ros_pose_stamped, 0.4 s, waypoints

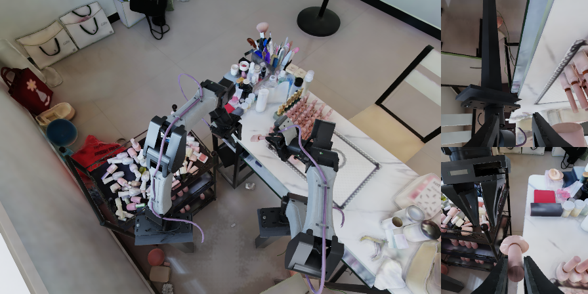R 229 -166 328, 62 62 -47, 70 -71 -1, 11. L 265 -56 255, -32 -44 -84, 69 -71 11, 25. Camera -176 21 1067, 46 -2 -89, -6 -100 -1
right_pose: {position: {x: 0.2287, y: -0.1662, z: 0.3284}, orientation: {x: -0.795, y: -0.324, z: -0.473, w: 0.197}}
right_gripper: {position: 0.0114}
left_pose: {position: {x: 0.2647, y: -0.0557, z: 0.2548}, orientation: {x: 0.895, y: 0.345, z: -0.239, w: 0.155}}
left_gripper: {position: 0.0252}

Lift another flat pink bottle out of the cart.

right_pose: {position: {x: 0.2423, y: -0.2159, z: 0.3304}, orientation: {x: -0.859, y: -0.217, z: -0.430, w: 0.175}}
right_gripper: {position: 0.0000}
left_pose: {position: {x: 0.2660, y: -0.0164, z: 0.2182}, orientation: {x: 0.934, y: 0.271, z: -0.206, w: 0.108}}
left_gripper: {position: 0.0260}
